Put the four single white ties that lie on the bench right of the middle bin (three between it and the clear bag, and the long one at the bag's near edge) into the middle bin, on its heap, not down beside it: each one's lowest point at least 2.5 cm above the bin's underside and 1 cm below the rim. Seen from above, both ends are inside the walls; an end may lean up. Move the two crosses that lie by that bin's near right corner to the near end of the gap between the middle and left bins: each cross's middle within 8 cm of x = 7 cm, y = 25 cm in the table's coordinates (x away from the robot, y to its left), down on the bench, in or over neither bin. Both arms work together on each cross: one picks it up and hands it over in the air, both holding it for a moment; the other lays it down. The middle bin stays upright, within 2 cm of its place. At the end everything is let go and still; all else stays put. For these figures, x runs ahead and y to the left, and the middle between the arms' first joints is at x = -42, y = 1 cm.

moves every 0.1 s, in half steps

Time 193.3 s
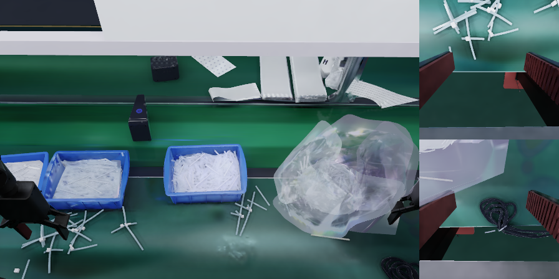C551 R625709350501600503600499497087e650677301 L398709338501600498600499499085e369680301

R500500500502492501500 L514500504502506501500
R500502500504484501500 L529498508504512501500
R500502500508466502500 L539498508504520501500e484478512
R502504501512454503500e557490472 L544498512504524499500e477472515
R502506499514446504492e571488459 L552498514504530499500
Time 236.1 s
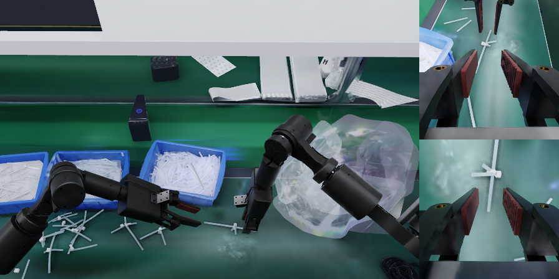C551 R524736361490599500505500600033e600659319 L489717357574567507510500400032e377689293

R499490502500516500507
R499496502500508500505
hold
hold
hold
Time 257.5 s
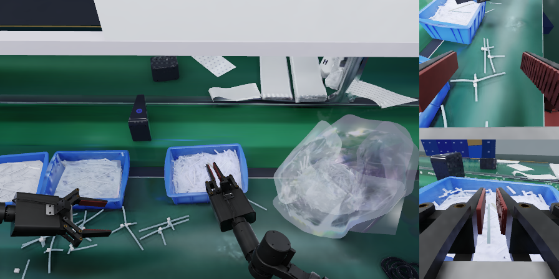C551 R500720401469524592595500532014e599696278 L434709352578558524530499404079e350684256

R550476459496506499500
R570470440494510498500
R584474425490518499507e546516475
R590480418486524498507e528512472
R583496423486534498515
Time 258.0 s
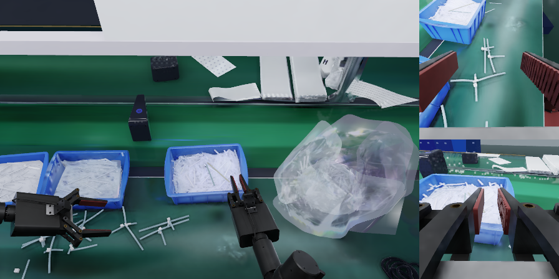C551 R520714385485532594599499516020e607699272 L434709352578558524530499404079e350684256

R577514429485542500512
R556528444492538500516e452496479
R545534464500534500510e467492506
R562544475509516496510
R583554474514502495505
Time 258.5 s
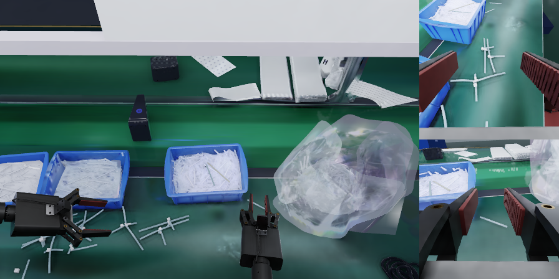C551 R536723374509533594599501490036e606699266 L434709352578558524530499404079e350684256

R606560474514480495500
R607550479513462497500e735480512
R592540489509462496500e707458530
R566534501506468493500
R539524510503478497500
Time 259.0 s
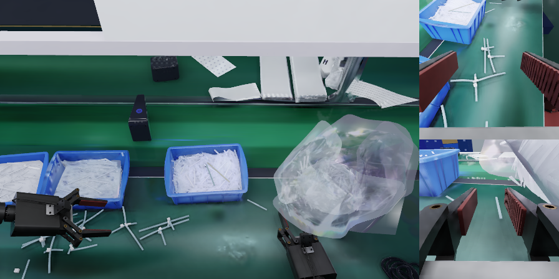C551 R557733371484524596599500516037e646695267 L434709352578558524530499404079e350684256

R526522517503486497500
R513512512
R507504504
hold
hold
hold
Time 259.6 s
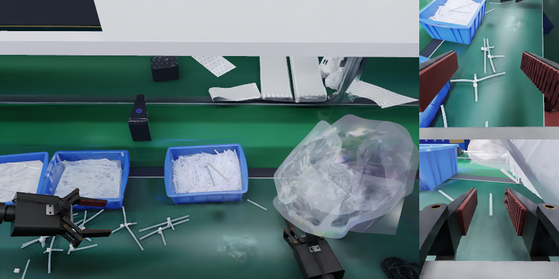C551 R559736373480524595598499521037e652692269 L434709352578558524530499404079e350684256

R499508502500502500492
R499516504500504500492
R498518506498506499484
R498518506498506501489
R499518504499502502493
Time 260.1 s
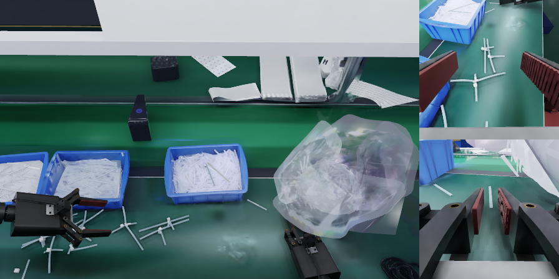C551 R559740373483525595598500518019e649694268 L434709352578558524530499404079e350684256

R499516502
R500510500501500498488
R501506498500500500492
R498502499500500500492e499498510
Re499496510
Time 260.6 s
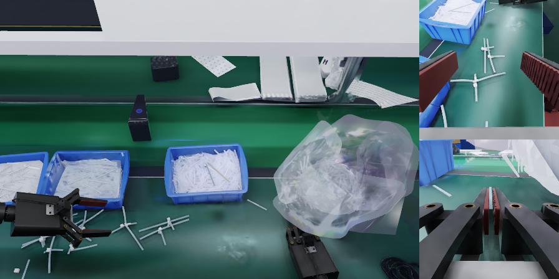C551 R558740375483523596599500517004e648694269 L434709352578558524530499404079e350684256

hold
hold
hold
hold
R501488496
R502476494
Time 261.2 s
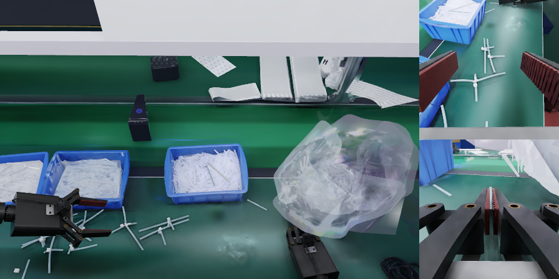C551 R559739374483524596599500517003e648694269 L434709352578558524530499404079e350684256

R503472488
R502470486
R501482490
R501494498
hold
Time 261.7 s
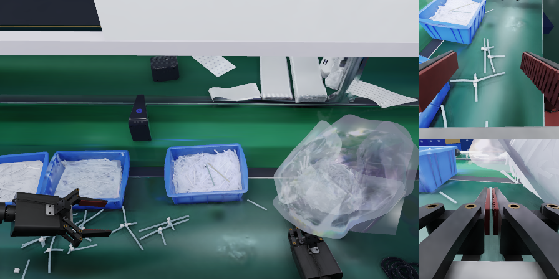C551 R559735372483524596598500517003e648694269 L434709352578558524530499404079e350684256

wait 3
R487490503500504500500
R476480504500510500500
R446462508499526502500
R424448513499540502500
R403438514500548506500
